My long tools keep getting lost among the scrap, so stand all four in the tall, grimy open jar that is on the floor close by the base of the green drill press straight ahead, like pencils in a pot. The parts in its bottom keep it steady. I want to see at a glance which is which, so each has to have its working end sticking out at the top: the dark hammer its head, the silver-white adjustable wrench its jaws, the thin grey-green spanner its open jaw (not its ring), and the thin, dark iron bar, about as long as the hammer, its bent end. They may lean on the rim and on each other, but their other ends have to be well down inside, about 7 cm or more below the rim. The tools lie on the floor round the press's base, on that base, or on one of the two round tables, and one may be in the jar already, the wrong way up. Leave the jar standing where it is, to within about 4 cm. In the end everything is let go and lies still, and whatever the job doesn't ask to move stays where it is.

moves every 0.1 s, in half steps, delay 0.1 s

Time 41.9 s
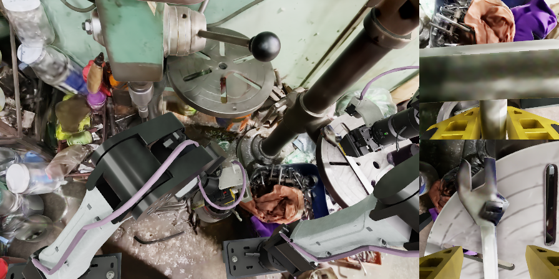C564 R617632315498599515589494545053 L549679291577564497511482402020

L581434516518516459490
L579436516520516461490
L577432518520514461490
L575426520522514459490
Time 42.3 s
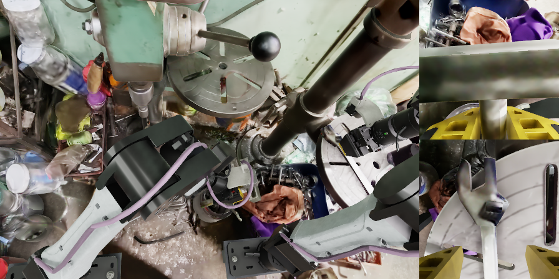C564 R617632315498599515589494545053 L555679291579562494508482402020

L571424519522512459490
L567424519522512461490
L565424519520512461490
L567424519520512461490
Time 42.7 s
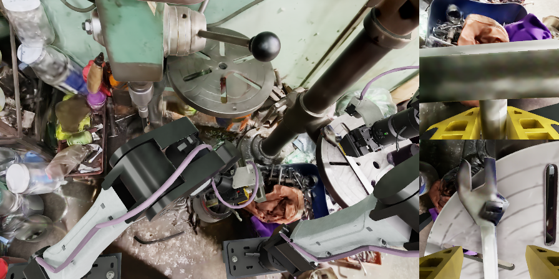C564 R617632315498599515589494545053 L559678291580560493505482402020

L567422519522512459490
L559424519520512461490
L553426517520510463490
L549426516520510463490
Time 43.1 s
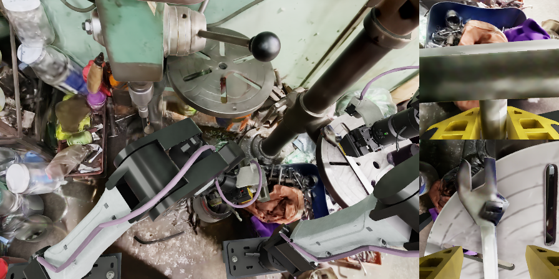C564 R617632315498599515589494545053 L562678292581558492503483402020

L547426518520510463490
L549426518520510463490
L549426518520510463490
L547428520522508465490
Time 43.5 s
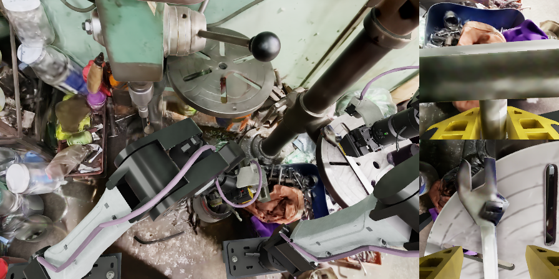C564 R617632315498599515589494545053 L562678291581558491502482402020

L541434520522506467490
L535440520521504471490
L529450519519502475490
L523456519517500479490
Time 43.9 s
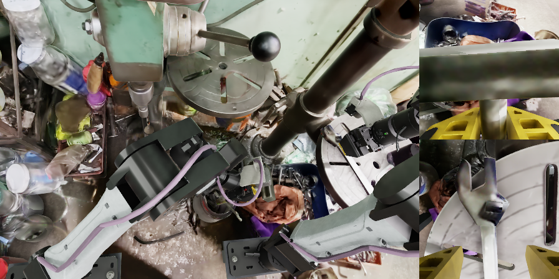C564 R617632315498599515589494545053 L565674292585552490498484401020

L521462519515498483490
L517468517513498485490
L513472515513498489490
L513474513511498488490
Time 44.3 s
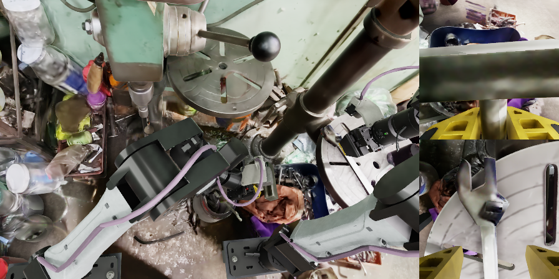C564 R617632315498599515589494545053 L566672292586549490497486401020

L513476513511498488490
L515478519517498483490
L519480525521498477490
L515508529523498477490
L507540528521498479490
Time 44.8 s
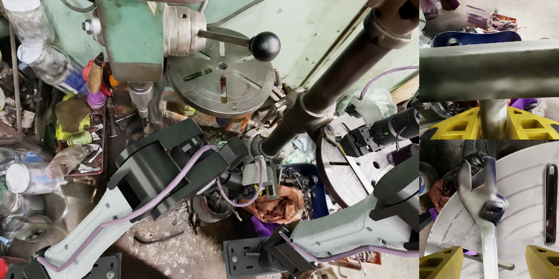C564 R617632315498599515589494545053 L567671293588546492496489401020

L495570524517498485490
L487582517513498489490
L487552517512498491490
R498516494500496500500 L485538523515498489490
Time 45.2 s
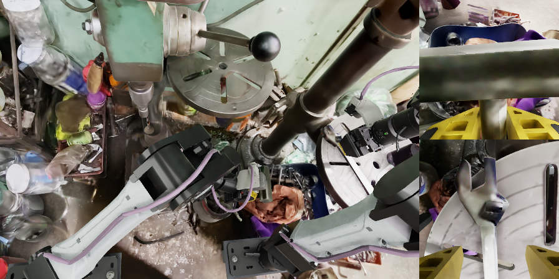C564 R617632315498599515589494545053 L567685293589546492496490401020

R499532488502494500500 L487528529517500485490
R497542486 L486534533517500483490
R496544490 L479550529515500487490
R500532500 L469558521510500492490
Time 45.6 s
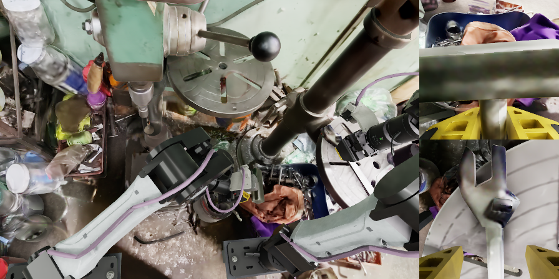C564 R616636313497599514589496546053 L565693295589544493496491400020

R502528504 L465562510508500496490
R500528502 L470554505506502494490
R496528500 L476544503508504492490
R496524498500498502460 L480534505508504492490
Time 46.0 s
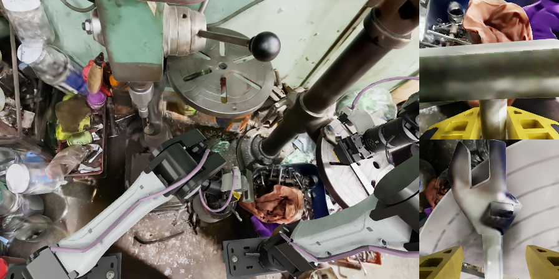C564 R617639313499599516588494546053 L560704297588546493498490401020

R494518498500498502460 L480528507508502492490
R488498491496500506467 L476528503504500496490
R485482485494502508484 L470532495502500502490
R492454494500514500484 L461546484496496510490
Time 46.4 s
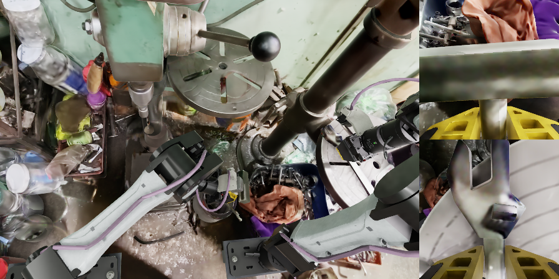C564 R616640313498599515588494546017 L559708297589545493497490401020

R502426506508526492484 L451564478491494518490
R507426512513526489490 L449568476489494519490
R480432505517530485490 L439578469485492525490
R444446495519532483490 L430590463480490531490
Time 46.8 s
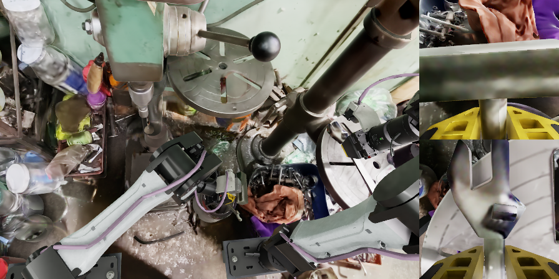C564 R617634313501599516592493538017 L558710297588546492497489401020

R430462491517530485490 L422600458476490535490
R428470503523532483490 L405620445470488545532
R467478512521528485490 L405620445472488545532
R491484514517522487490 L405622443470488547526
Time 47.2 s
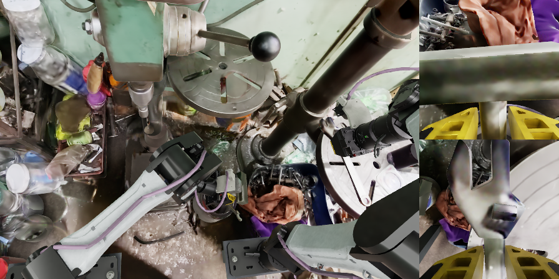C564 R604629311509597521595486528017 L559709297589544492496490401037

R513486515512516491490 L393636439465484552500
R515486513510512490490 L391640437465484554500
R512488509510508492490 L393640437465484554500
R510488508510506492490 L395636435467486552500
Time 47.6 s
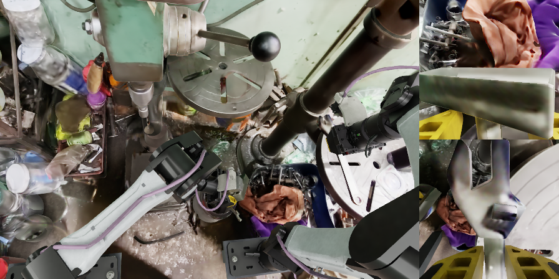C564 R603629312512597523596483521017 L560708298590543492496491400051

R510488506508504492490 L397634437467486552500
R506488506506502494490 L405626443470486551500
R479488513514510491490 L403628439463486554500
R477494511512508493490 L407626439459486554500
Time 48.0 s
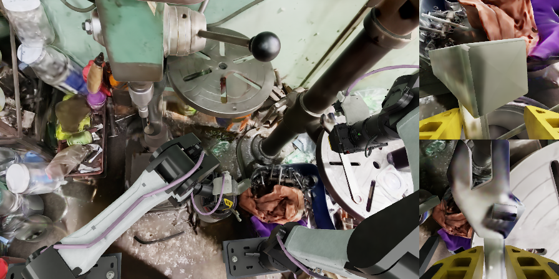C564 R604628313516595526596479518017 L556711296589545494497492400051

R480496507508506494490 L415618442459488554500
R498496508504504498490 L415618442459488554500
R504500506 L415618442457488554500
R504502504 L415618442457488554500
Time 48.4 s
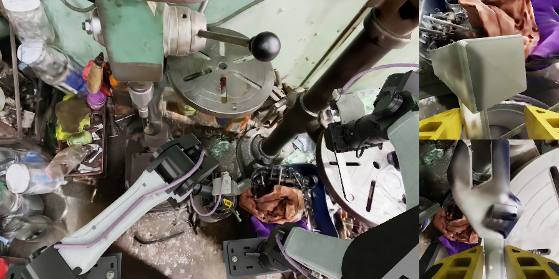C564 R601627314519594529596476514017 L556711296589544494497493400051

R502502504 L415618442457488554500
R502502504 L415618442457488554500
L415618442457488554500
L415618442457488554500
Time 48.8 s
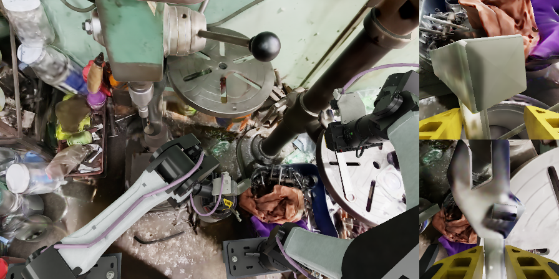C564 R601627314519594530596476514017 L556711296589544494497493400051

L415618442457488554500
L415618442457488554500
L415618442457488554500
L415618442457488554500
R500500500 L500500500500500500500
hold
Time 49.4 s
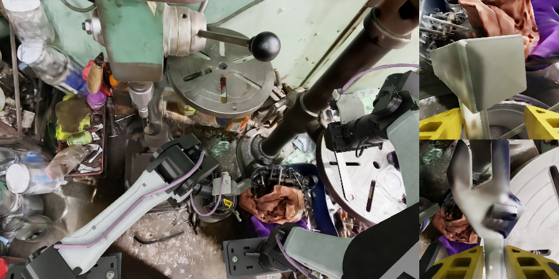C564 R601627314519594529596476514017 L556711296589544494497493400051

L494508496
L496510498494498506500
L494514496492498508500
L494516496490498510500
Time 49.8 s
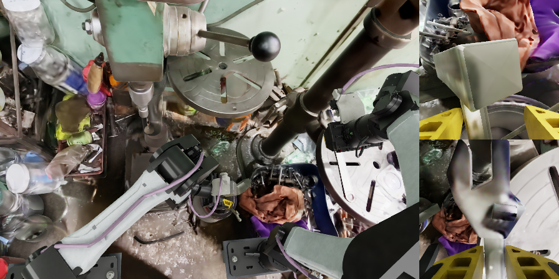C564 R602627314519594529596476514017 L556710296591542496497497400051

L492520494489498512500
L492520494489498512500
L492518494489500512500
L494514496492500510500
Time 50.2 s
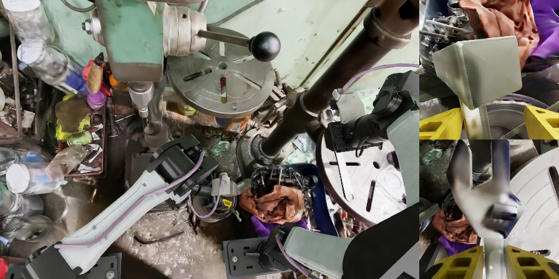C564 R602627314519594529596476514017 L556711296590543495497496400051

L498510498494500506500
L498508498494500506500
L498508498494500506500
L498508498494500506500
L498508498494500506500
L509484512504500496500
L519458527513502489500
L521458527515502489500
R503486512508514496490 L513450523515504487500
R509472528518528493490 L505442518517508485500
R484488533526530491490 L491426518521508485500
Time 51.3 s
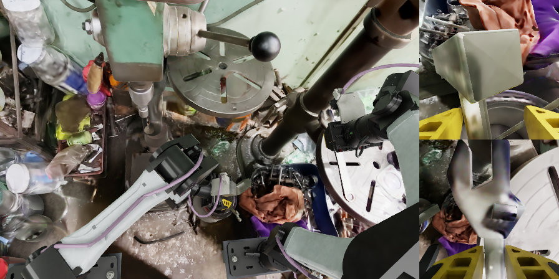C564 R602627314520593529596475511017 L555711296590544496497495400051

R460508536532528492490 L481410517523508483500
R447526529532524492490 L479402517527508481500
R447536525532524494490 L476412499527512481493
R457538528536526492490 L471430475527514485493
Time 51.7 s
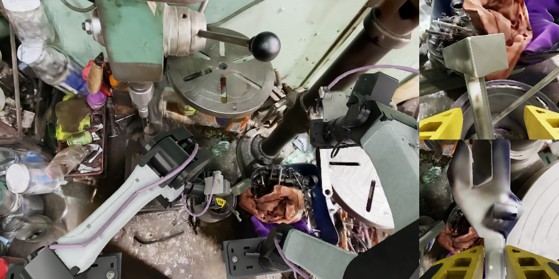C564 R593631317525589537596472502017 L548705296590544497497499400049

R459536530538528492490 L464446454525518489500
R479514529534524494490 L481452469523516489500
R481510529536524494490 L483458475523514489500
R475514529540522494490 L479462475525514489500
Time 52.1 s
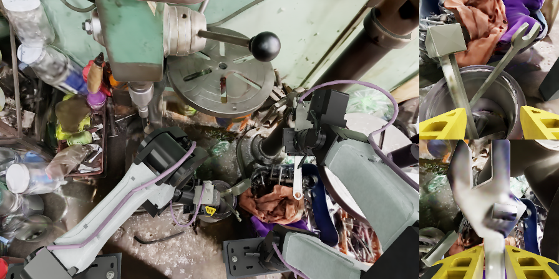C564 R584641318529586542595471495017 L540704288589546494492501400044

R461530520540522494490 L466470460522514491500
R471518519532518498490 L477470473519512489500
R479510519534522498490 L481486475518512491500
R479510521538522498490 L479506473516514493500
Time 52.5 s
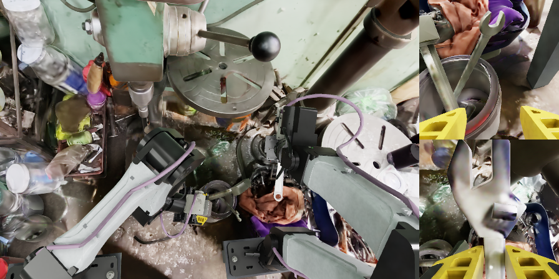C564 R576648317532581550595470488017 L534703281587548492489504401044

R467526510538522496490 L464526456512514499500
R476520507530518497490 L466526458508512500500
R479510511532520500490 L468530458508512500500
R477502515538520500490 L474534465510514496500
